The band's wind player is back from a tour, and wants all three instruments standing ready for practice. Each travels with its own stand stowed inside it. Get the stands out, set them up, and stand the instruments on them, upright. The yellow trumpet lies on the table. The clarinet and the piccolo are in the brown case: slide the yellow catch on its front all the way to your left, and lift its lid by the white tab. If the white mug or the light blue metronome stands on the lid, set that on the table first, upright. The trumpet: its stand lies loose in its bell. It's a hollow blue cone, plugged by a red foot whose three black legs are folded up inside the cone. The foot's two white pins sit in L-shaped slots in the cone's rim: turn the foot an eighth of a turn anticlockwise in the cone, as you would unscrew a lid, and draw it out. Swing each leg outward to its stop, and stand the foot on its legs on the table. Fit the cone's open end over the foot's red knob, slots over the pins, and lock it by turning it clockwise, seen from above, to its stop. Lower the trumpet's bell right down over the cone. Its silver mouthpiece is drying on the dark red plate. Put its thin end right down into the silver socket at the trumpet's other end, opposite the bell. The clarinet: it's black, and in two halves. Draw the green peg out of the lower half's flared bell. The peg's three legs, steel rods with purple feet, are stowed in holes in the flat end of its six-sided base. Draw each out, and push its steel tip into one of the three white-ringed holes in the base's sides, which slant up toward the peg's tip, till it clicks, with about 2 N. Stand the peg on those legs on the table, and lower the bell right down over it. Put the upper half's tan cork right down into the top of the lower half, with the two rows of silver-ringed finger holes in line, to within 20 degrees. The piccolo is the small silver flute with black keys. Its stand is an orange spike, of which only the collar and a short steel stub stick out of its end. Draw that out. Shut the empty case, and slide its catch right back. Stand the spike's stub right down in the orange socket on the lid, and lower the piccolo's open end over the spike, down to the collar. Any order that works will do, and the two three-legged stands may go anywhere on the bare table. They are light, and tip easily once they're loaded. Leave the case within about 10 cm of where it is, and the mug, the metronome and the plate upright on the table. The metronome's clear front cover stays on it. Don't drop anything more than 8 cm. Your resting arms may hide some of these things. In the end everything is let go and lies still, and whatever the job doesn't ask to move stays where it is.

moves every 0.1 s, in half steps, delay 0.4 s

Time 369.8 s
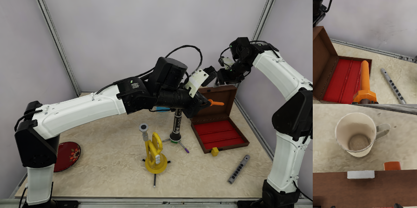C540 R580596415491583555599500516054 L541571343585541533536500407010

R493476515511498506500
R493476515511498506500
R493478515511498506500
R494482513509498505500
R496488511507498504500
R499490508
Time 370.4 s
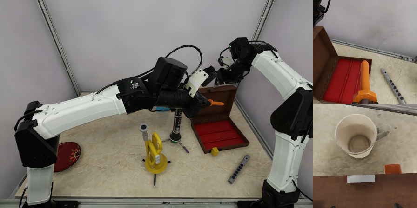C540 R579596416491583556599500516054 L541571343585541533536500407010

R500494506
R499496502
hold
hold
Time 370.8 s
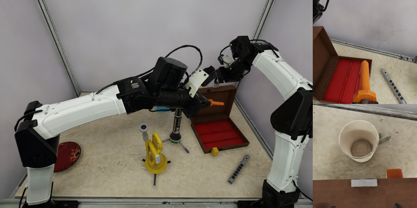C540 R579595417488581558598502517054 L541571343585541533536500407010

hold
R495514509
R490526518
R489534522
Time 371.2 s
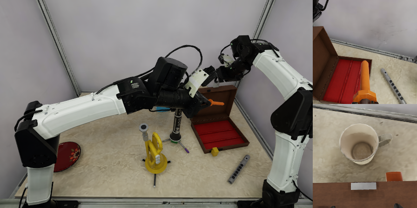C540 R579594418488580559598503517054 L541571343585541533536500407010

R492546523
R494554519492500497500
R494556517492500497500
R496552513492500497500
R495548509492500497500
R495546509492500497500
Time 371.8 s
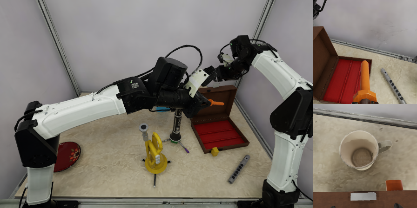C540 R578595422487578561598502517054 L541571343585541533536500407010

R495546509492500497500
R496548507492500497500
R497544503492500497500
R496540499491500497500
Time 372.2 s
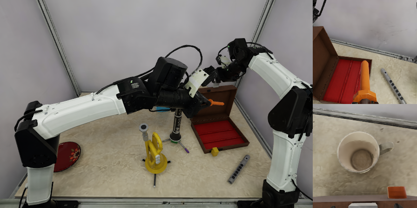C540 R578597424487578561598502517054 L541571343585541533536500407010

R496534499492500497500
R497534497492500497500
R497532497492500497500
R497532495492500497500
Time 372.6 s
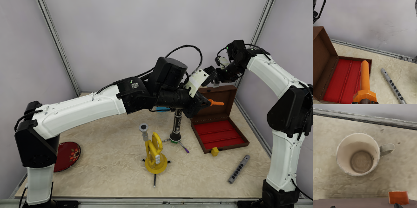C540 R578599425487578561598502517054 L541571343585541533536500407010

R497528495492500497500
R497520497494500498500
R496512499
R499506497
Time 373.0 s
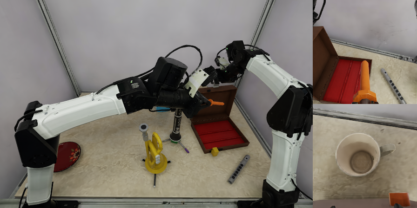C540 R578601425487578561598502517054 L541571343585541533536500407010

hold
hold
R502494501
R502494501
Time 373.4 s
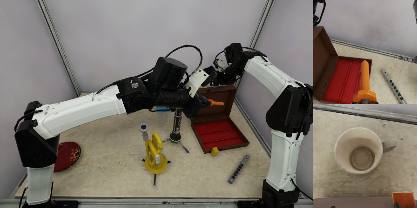C540 R577604425487580559598503518054 L541571343585541533536500407010

R502494501
R502494501
R502494501
R500494500
R502494501
R502494501
R500494500
R500494500
R500494500
R502496501
R501496498
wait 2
R501500498500502500495
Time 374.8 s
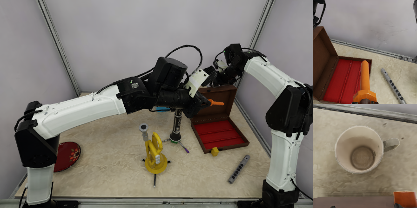C540 R577604425487580559598503518054 L541571343585541533536500407010

R501500498500502500495
R501500498500502500495
R501500498500500500495
R501500498500500500495
R501500498500500500495
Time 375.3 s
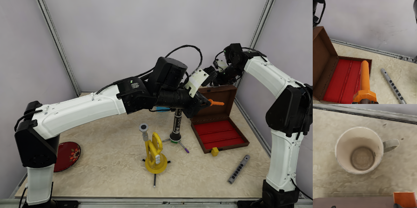C540 R577604425487580559598502518049 L541571343585541533536500407010

R501500498500500500495
R501500498500500500495
R501500498500500500495
R501500498500500500495
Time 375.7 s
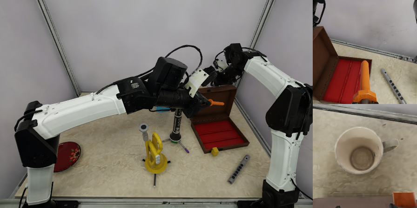C540 R577604425488580559598502518044 L541571343585541533536500407010

R501500498498500499495
R501500498500500500495
R501500498500500500495
R501500498500500500495
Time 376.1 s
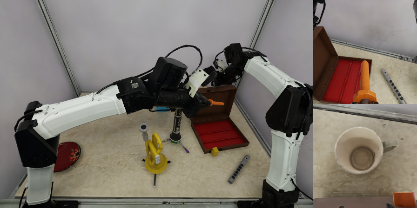C540 R577604425488580559598502518037 L541571343585541533536500407010

R500500500500500500495
R503500499500500500495
R501500498500500500495
R500500500500500500495
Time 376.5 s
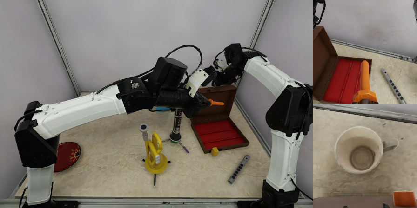C540 R577604425488580559598502518030 L541571343585541533536500407010

R500500500500500500508
hold
hold
hold
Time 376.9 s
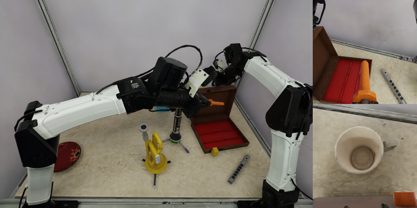C540 R577604425488580559598502518030 L541571343585541533536500407010

R509494472498502499500
R519486443494502498500
R518486439494502498500
R520488422490502499500
R518492415490502499500
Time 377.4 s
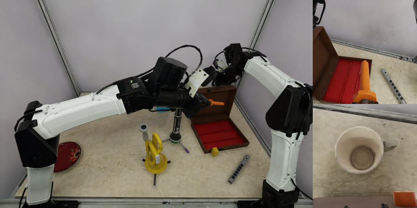C540 R577604425487580559598502518030 L541571343585541533536500407010

R516494419490500499500
R516500413489500501500
R515506412489500501500
R514508420491500501500
